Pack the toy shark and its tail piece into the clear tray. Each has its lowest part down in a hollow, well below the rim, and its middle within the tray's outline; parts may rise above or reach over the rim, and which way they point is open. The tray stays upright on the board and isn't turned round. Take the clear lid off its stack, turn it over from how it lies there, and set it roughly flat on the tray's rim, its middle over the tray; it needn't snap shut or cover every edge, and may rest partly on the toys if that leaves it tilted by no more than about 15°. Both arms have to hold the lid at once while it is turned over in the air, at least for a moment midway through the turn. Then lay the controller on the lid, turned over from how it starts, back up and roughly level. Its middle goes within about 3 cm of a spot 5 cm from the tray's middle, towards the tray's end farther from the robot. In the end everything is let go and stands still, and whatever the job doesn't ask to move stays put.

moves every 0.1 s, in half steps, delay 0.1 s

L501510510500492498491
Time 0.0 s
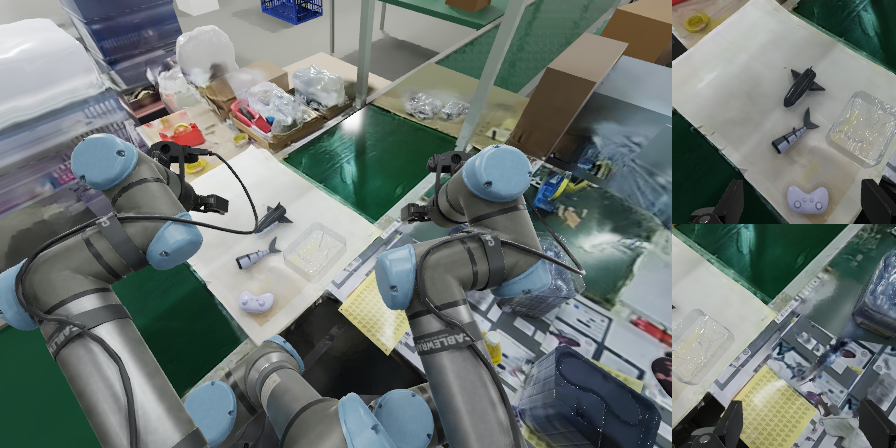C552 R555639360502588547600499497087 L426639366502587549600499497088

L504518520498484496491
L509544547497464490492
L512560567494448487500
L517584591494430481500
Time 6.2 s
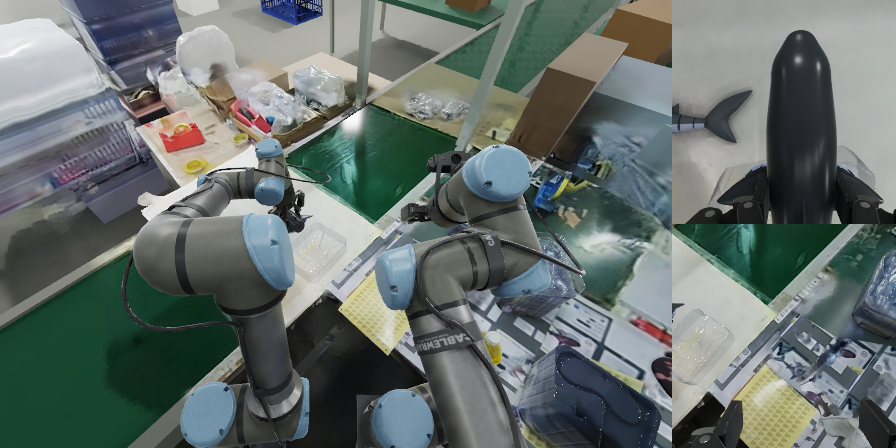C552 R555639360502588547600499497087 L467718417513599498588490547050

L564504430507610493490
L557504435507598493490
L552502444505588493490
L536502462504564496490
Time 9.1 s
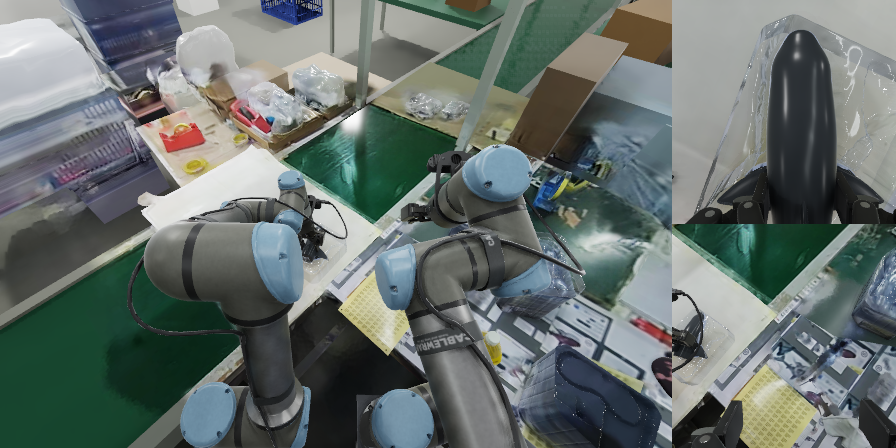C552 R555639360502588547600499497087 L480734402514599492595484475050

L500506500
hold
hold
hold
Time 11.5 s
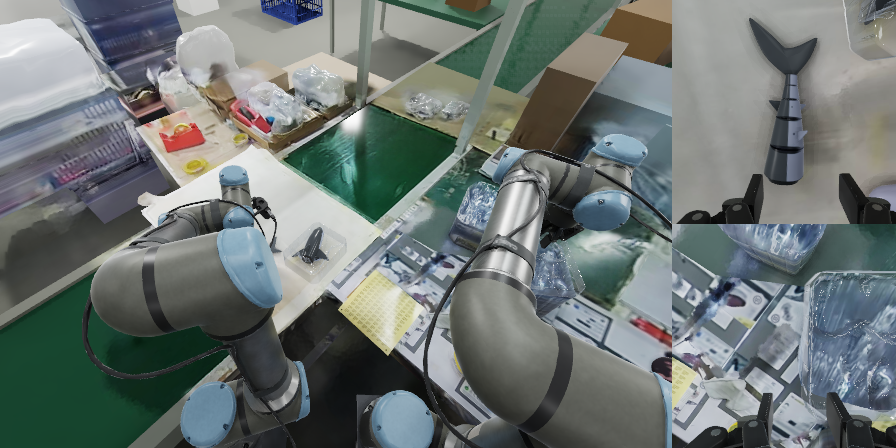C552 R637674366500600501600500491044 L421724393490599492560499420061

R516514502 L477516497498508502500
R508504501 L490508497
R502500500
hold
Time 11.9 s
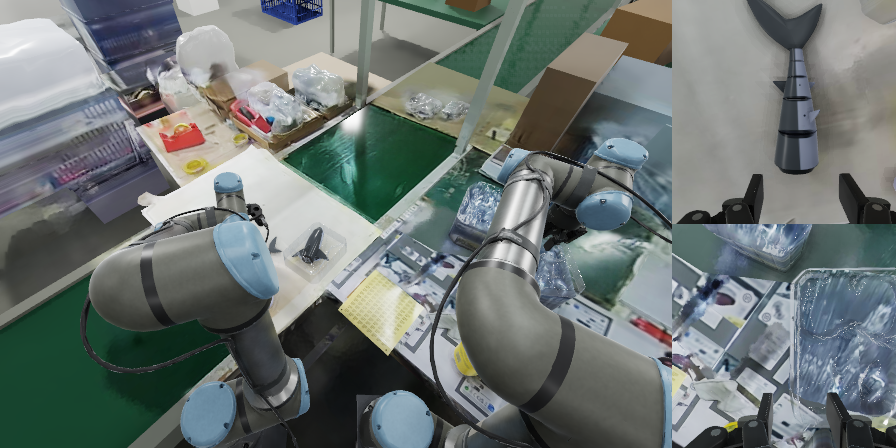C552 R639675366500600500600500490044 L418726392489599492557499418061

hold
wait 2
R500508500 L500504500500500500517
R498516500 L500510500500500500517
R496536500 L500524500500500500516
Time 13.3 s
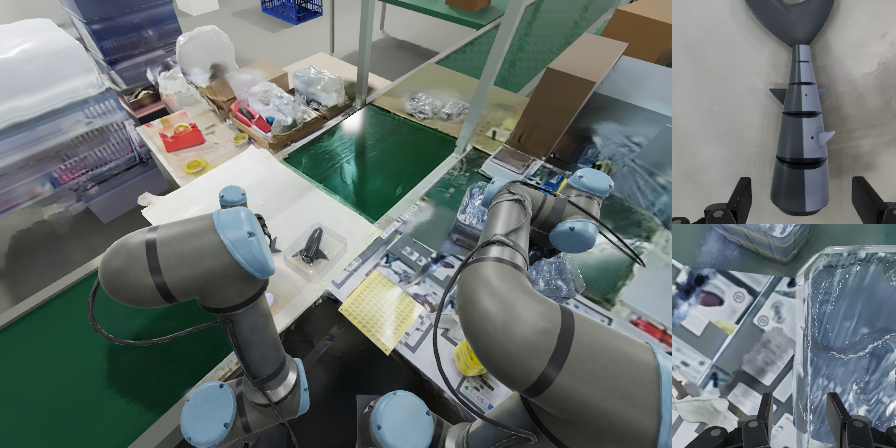C552 R638698367500600500599500490044 L418740392489599492558500418077

R498520498 L500510500
R498510498 L500506500
R500504500
hold
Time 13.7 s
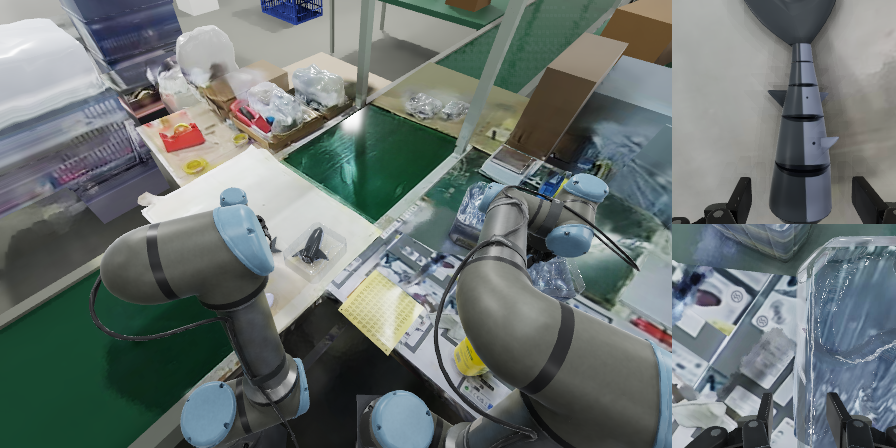C552 R638699367500600500599500490044 L418741392489599492558500418077

hold
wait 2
R498500498500500500460 L502500500500500500460
R498500500500500500460 L502498500500500500460
R500500500500500500460 L500498500500500500460
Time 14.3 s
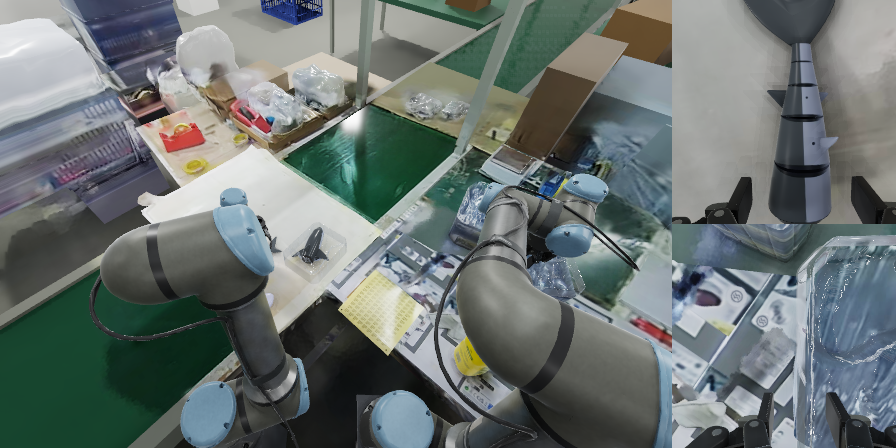C552 R637700367500600499599500490018 L418741392489599491558499418053

R500498500500500500474 L500498500500500500460
R500498500500500500490 L500498500500500500460
L500498500500500500460
R500492500 L500486502502498500460
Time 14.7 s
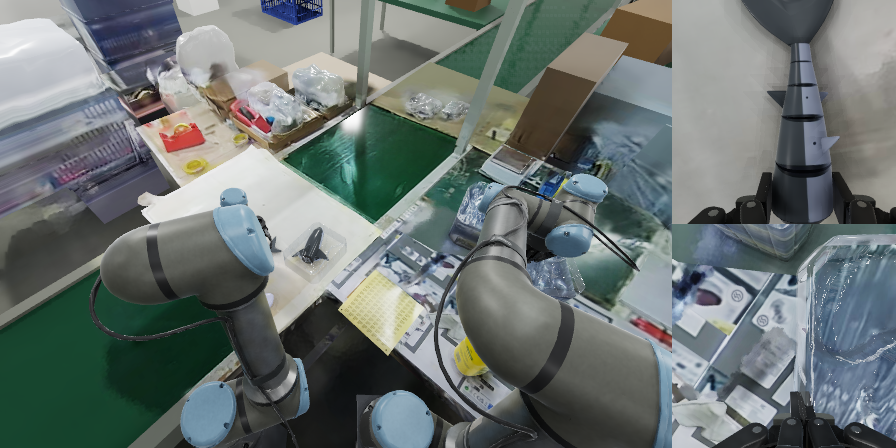C552 R637700367500600499599500490002 L418741392489599491558499418047

R500486500 L500474502504496498490
R500470500 L500442502507490493490
R500458500 L498420500509488489490
R500436500502506504498 L498390502513482486490
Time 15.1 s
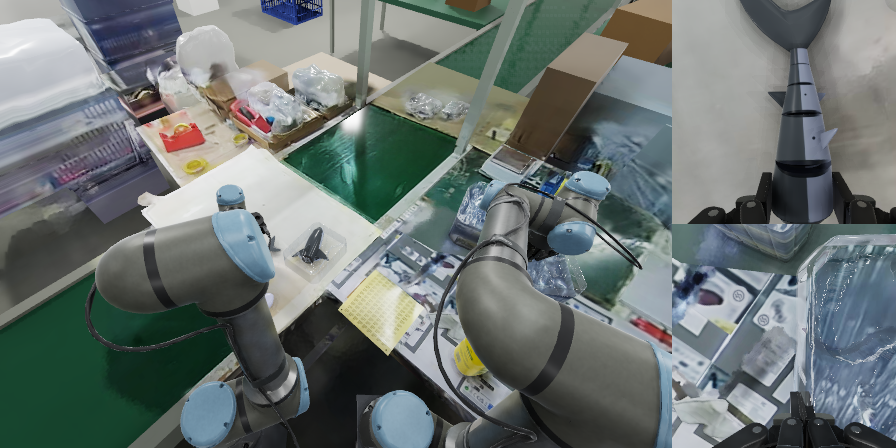C552 R637695367500600499599500490002 L419733392493600494562500421047

R500422500505510507498 L500378502514482484490
R492406501508518515498 L506370503514478482490
R486400502510522517498 L512372501514480482490
R466400500511526523498 L540392499514480482490
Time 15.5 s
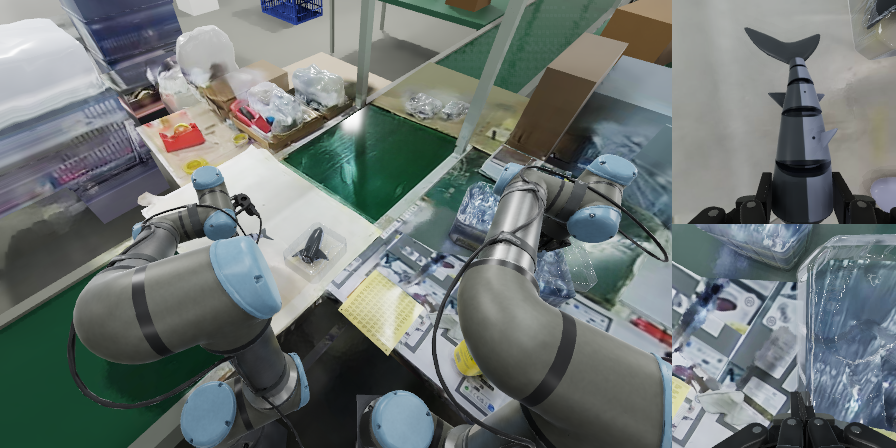C552 R636680367492600504598508481002 L420711392504600502571499429047

R452404500513528523498 L564408499514482484490
R429416498513530527498 L604444498511484487490
R417424498513532525498 L627464497507488491490
R405434497513532527498 L646492495505490491490
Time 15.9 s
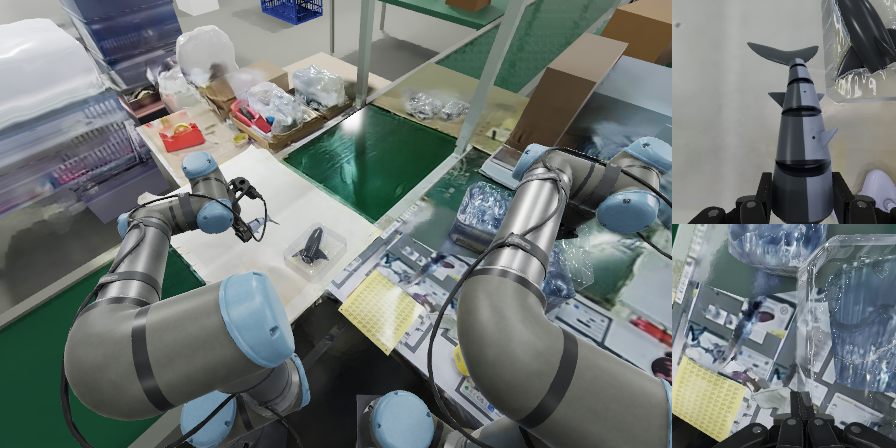C552 R623663367477596516589527462002 L439698392512599511578497437047

R401440495511530525498 L648500495507492493490
R399446496511528525498 L648510493507492493490
R399446496511528523498 L646514493505492493490
R397446496511528523498 L632528495503494494490
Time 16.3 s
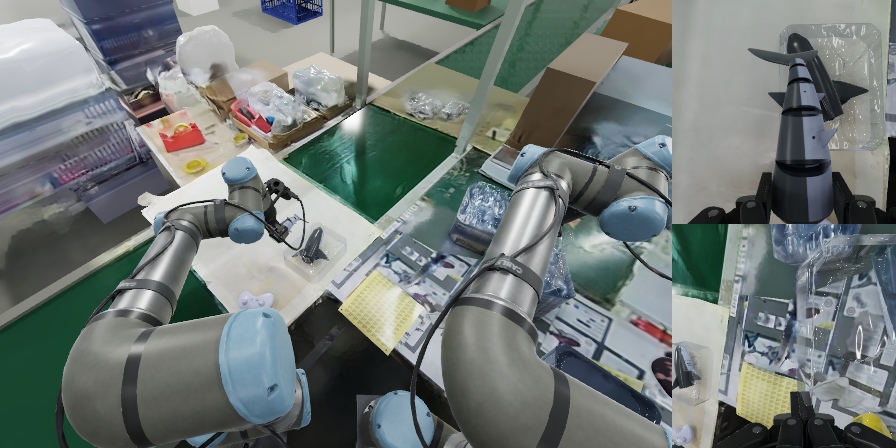C552 R607654366468591526577541451002 L463699391515598515581497441047

R397446498511528523498 L620544494502496496490
R407452497510524521498 L592556493
R419456497510522519498 L570558494
R443468497508516513498 L542548497
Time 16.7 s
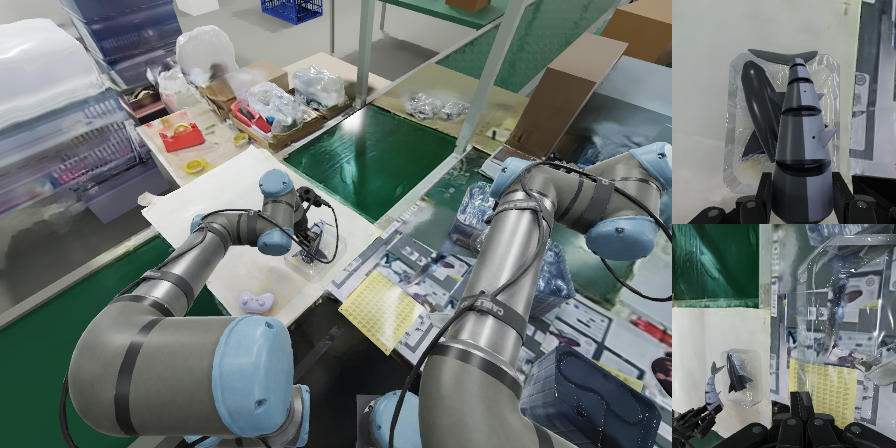C552 R589643365461584539561555443002 L482708390517597517581496442047

R460480499505512509498 L526534499
R482492500500504504498 L510518499
R490498501 L504508498
hold
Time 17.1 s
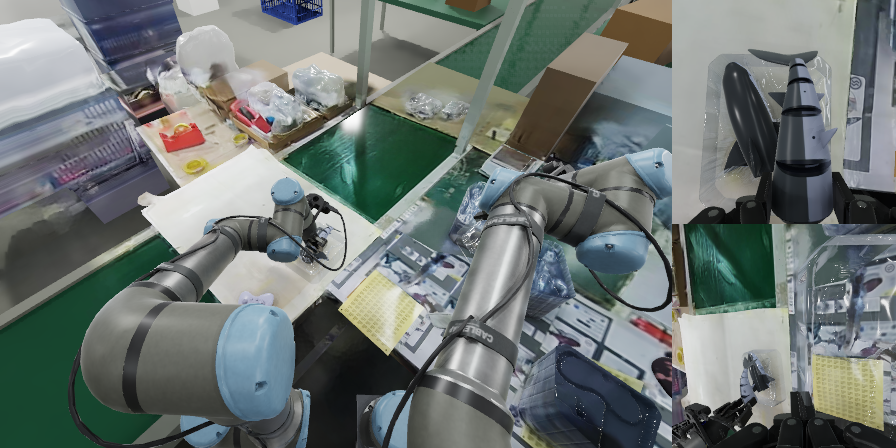C552 R585641365460582541557557441002 L484711390517597517581496442047

hold
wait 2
R490502503502500504498 L500508498
R479502507505500505498 L500514498
R449500514509498511498 L500528496496498502490
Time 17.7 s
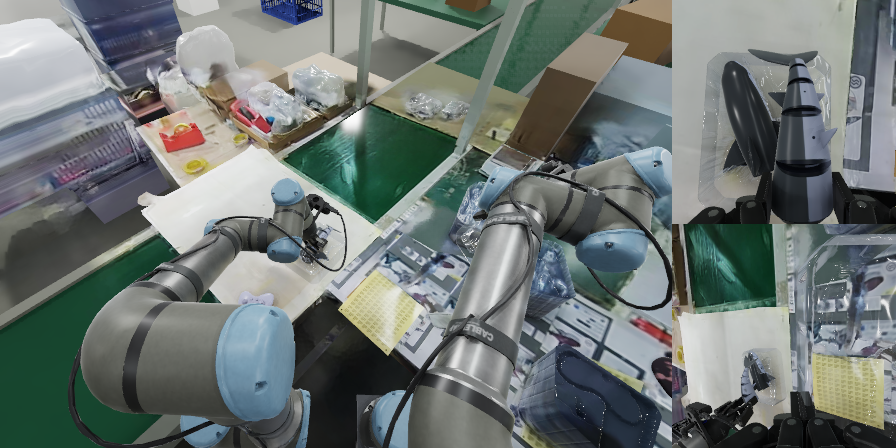C552 R584642366459581542556559442002 L484712390517597516581496442047

R430498518514498513498 L497536494495500505490
R404498525518496518498 L495546489491500507490
R395500528520496520498 L492548487489502507490
R385500531521494522498 L492544485487500510490
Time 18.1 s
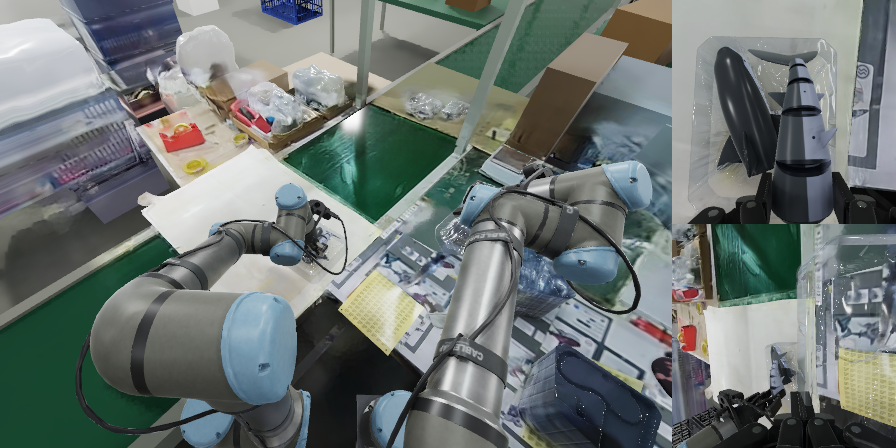C552 R569642370450572549551569449002 L484719388513598512582496442047

R385500531519496522498 L492538485485500510490
R385498531519496522498 L492530487487500510490
R385500531521496522498 L492530487485500510490
R397500528518496520498 L493524489489500509490
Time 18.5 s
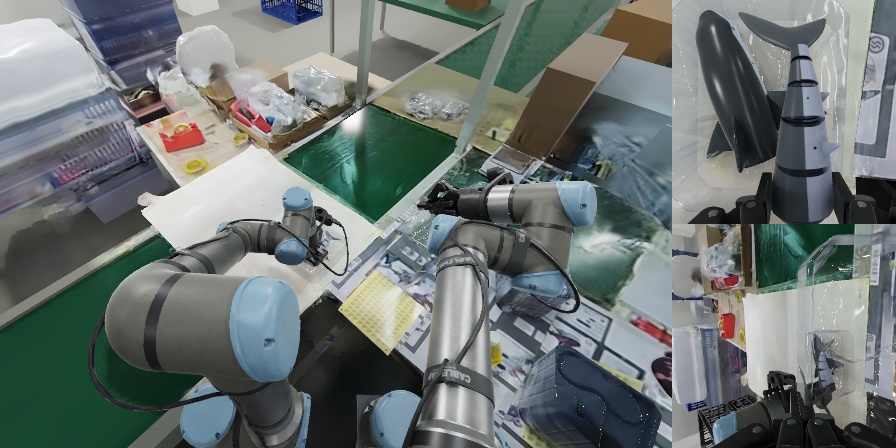C552 R548642376440558555542582460002 L482726385507600503582496443047

R408500525516496518498 L495520493489500507490
R436500518512498513498 L498514496493502505490
R455500511507498507498 L498510498494502503490
R480500504 L498504498
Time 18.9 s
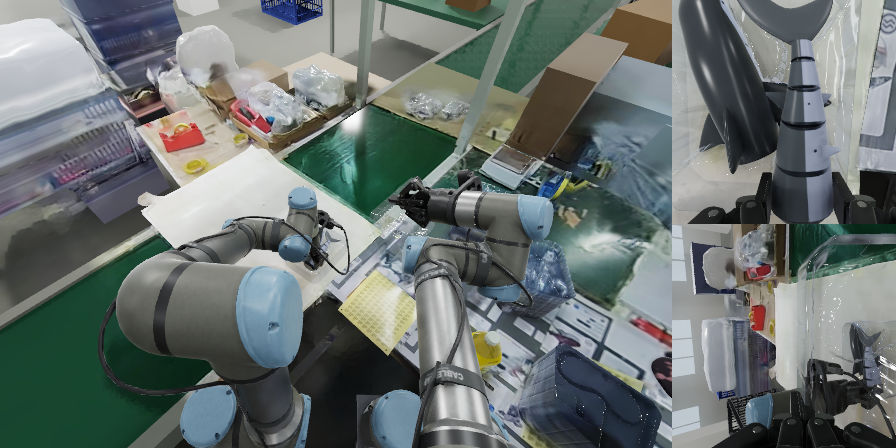C552 R535641380435547559535588468002 L481729384503600497582496442047

R492502503
R500502500
hold
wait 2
R498500500500500502498 L500500500500500500514
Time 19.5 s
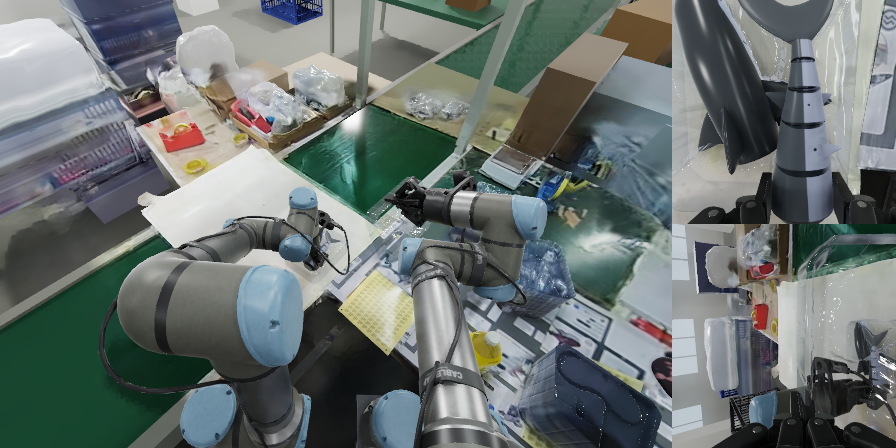C552 R534642380434547559535588468002 L481729384503600497582495442047

R496500502 L500500500500500500509
R491498505504500504498 L500500500500500500509
R485498506 L500500500500500500505
R481498508505500505498 L500488500
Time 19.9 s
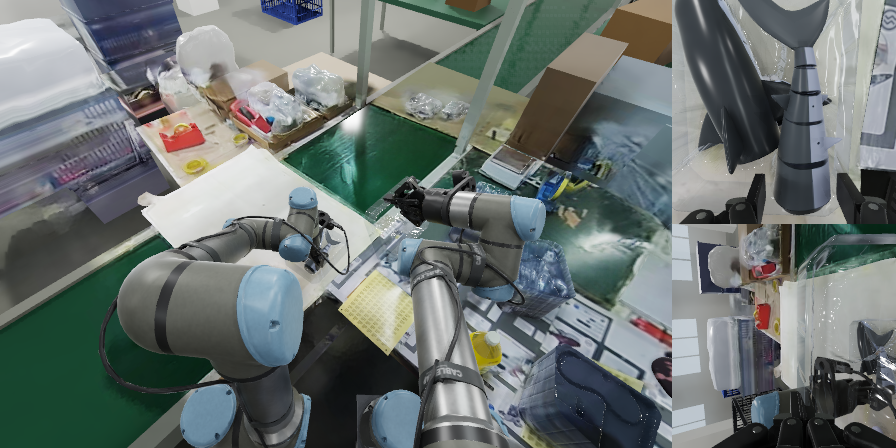C552 R532641381433545560533589470002 L481729384503600497582495442055

R479498510505500505498 L500478500
R477498511507500507498 L502450504500500498500
R475496511507500507498 L503434506498500496500
R477498511505500507498 L510416515488500483500
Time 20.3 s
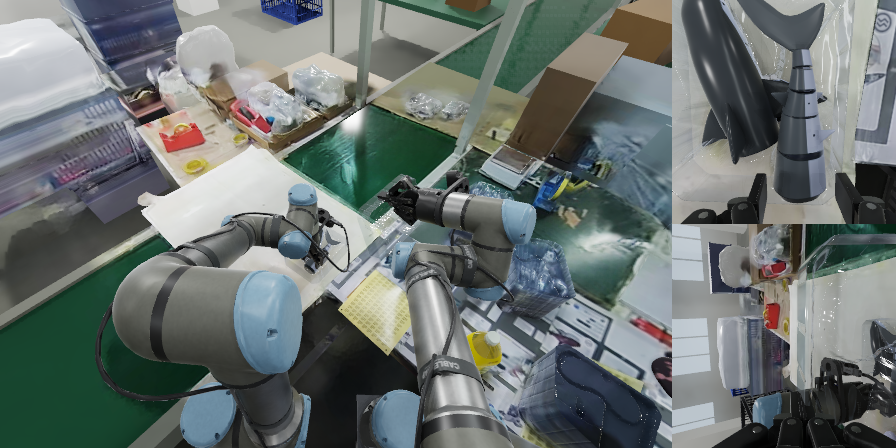C552 R528641382432540561530592473002 L482722384504600496581494442055

R477498511505500507498 L514414518479500472500
R477498511505500505498 L524420531467502456500
R477498511507500505498 L528430535458504447500
R477498511507500505498 L531438541450504437500
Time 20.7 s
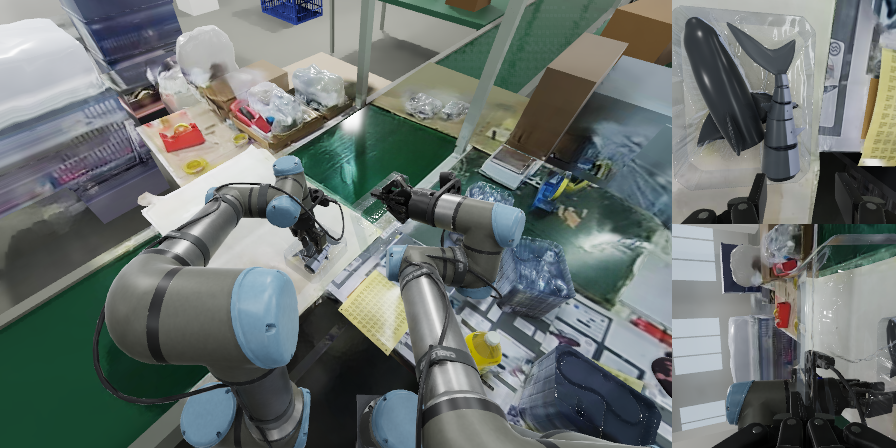C552 R524640384430535562526594476002 L485708388527594477576465445055

R477498511507500507498 L531438539448504436500
R475496511505500507498 L532442535448502434500
R477498511505500507498 L536442530450502433500
R477498511505500505498 L538444518450502433500
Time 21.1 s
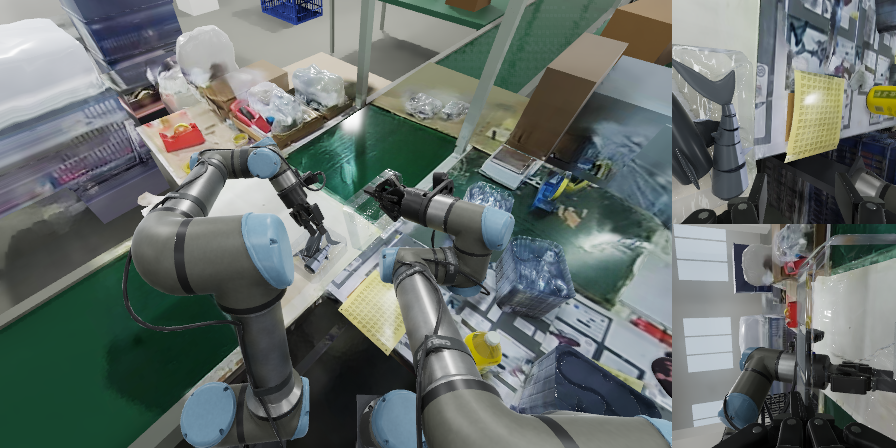C552 R520639386429530564522595480002 L491697394560563450551422463055

R477498511505500505498 L539446510450504435500
R475496511505500507498 L542448497448504436500
R477498511507500507498 L543450489448504436500
R479498510507500505498 L542456481455502441500
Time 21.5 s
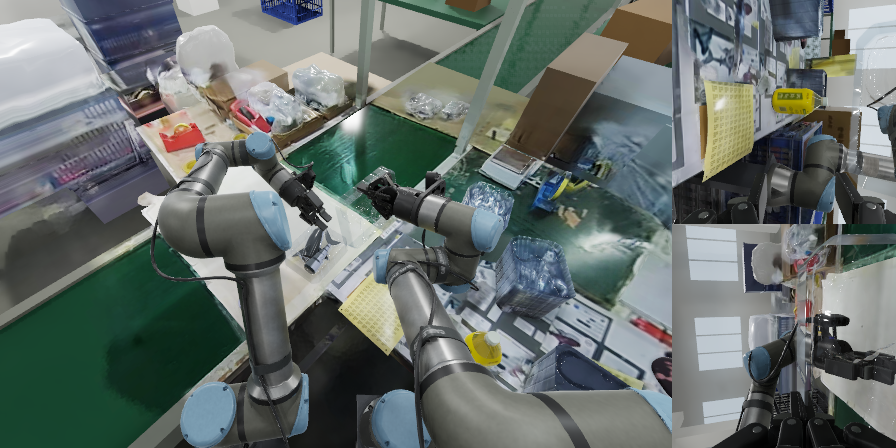C552 R516639388428524565518597483002 L498687394575515435513401492055

R481498508504500504498 L540462477460502446500
R487498506 L530474480472502463500
R493500505502500504498 L522484485481502474500
R496500502 L511494493493502489500
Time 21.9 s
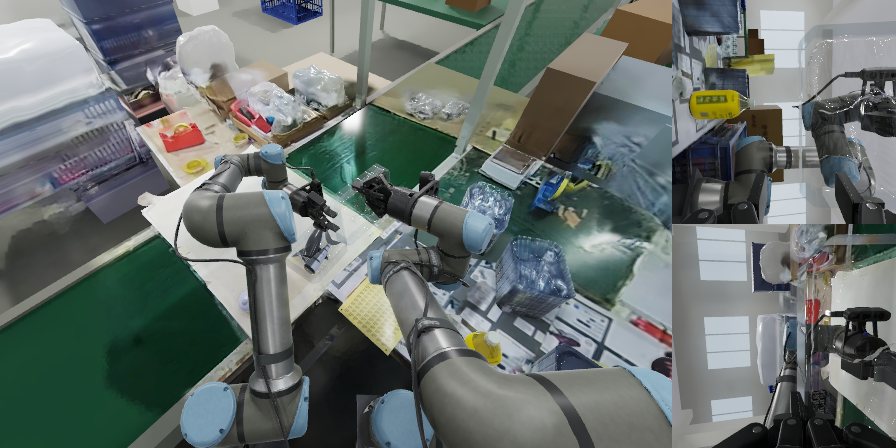C552 R513638389427521565516598486002 L504681390573480435485402513055

L505498495
hold
hold
hold
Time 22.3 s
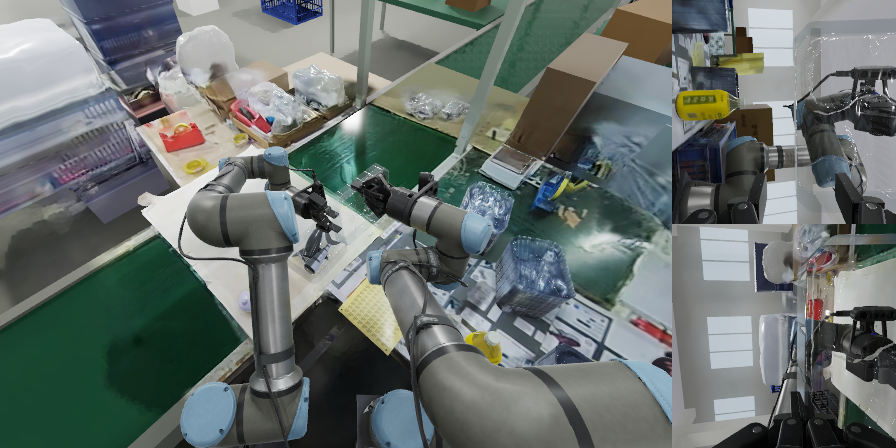C552 R513638389427521565515598486002 L504681390573479435484402514055

hold
L507500493500500502479
L511498489500500502479
L525492475500500500480
L534488466
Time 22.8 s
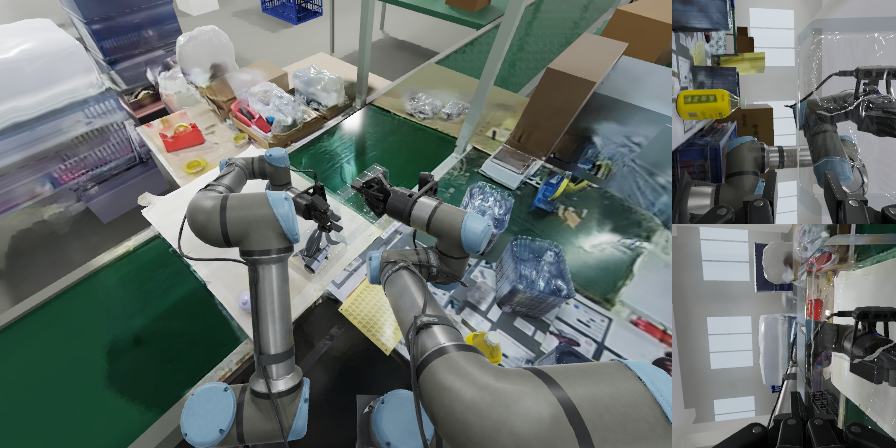C552 R513638389427521565515598486002 L506681388573479435485402514034

L543486457
L545486456
L540486463
L533488470
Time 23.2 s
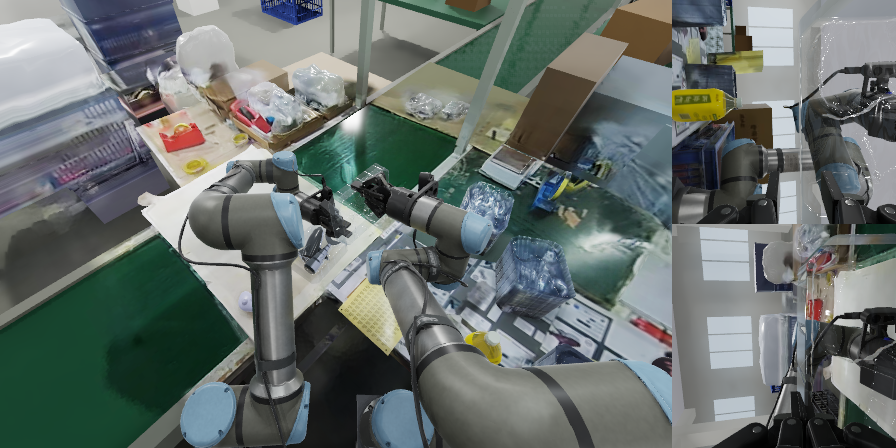C552 R513638389427521565515598486002 L515678380573479435484402514035

L520492482
L515494486
L507496493
L504498498
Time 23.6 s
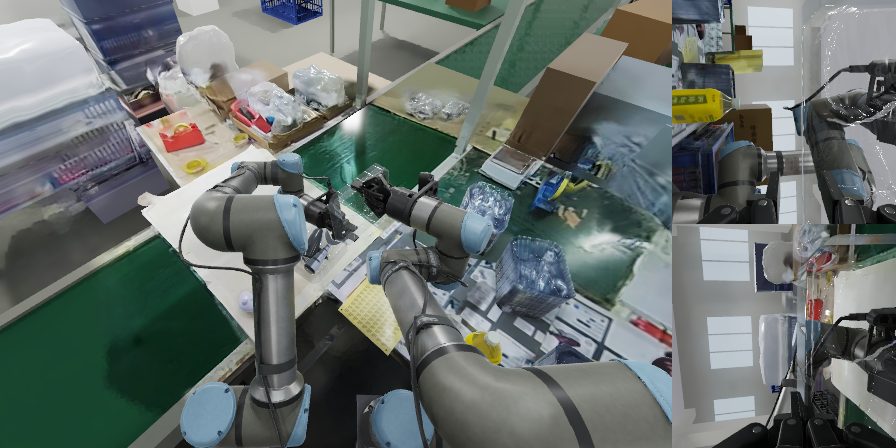C552 R513638389427521565515598486002 L517677378573479435484402514035

hold
hold
L500498500500500502465
R502500500 L500500500502500502465
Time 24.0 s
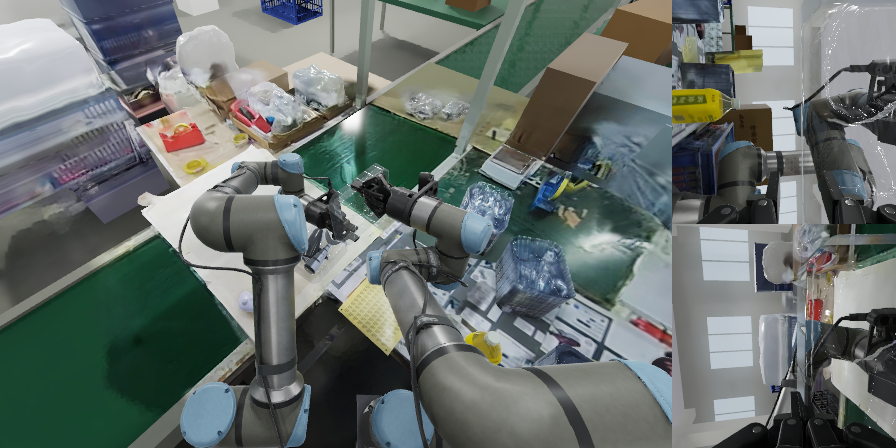C552 R513638389427521565515598486002 L517677378573479435484402514034

R502500500502500502498 L498500500502500504466
L498500502502500502483
R502500500
R502500498500500502498 L498500502502500502500
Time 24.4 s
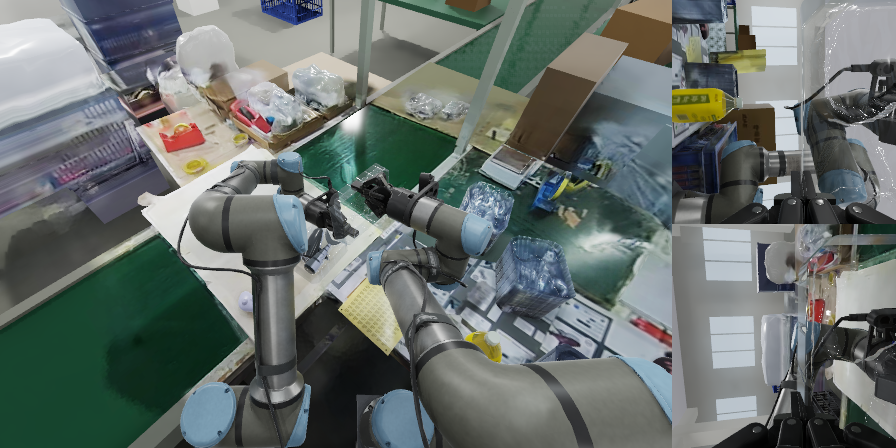C552 R513638389427519565515598487002 L517677378573481434485402513003

R506500497505500505498 L496500502505500505500
R505500495507500509498 L493502505507500509497
R509498493512500513498 L491502507512500513497
R511500491512500515498 L489502509514500515498
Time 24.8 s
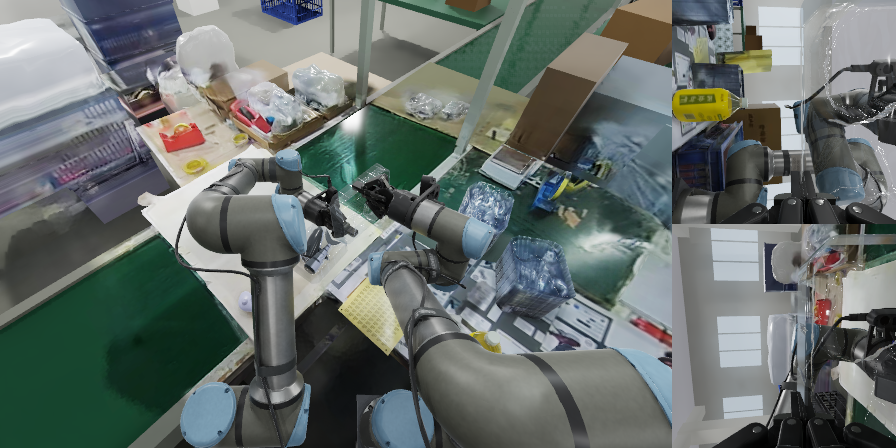C552 R514638388426514566510599491002 L516678379574486434490401509003

R513498490514500516498 L489502511514500516497
R511500491514500516498 L487502510514500515497
R509500493512500513498 L491502507512500513497
R505500493509500509498 L493500505509500509498
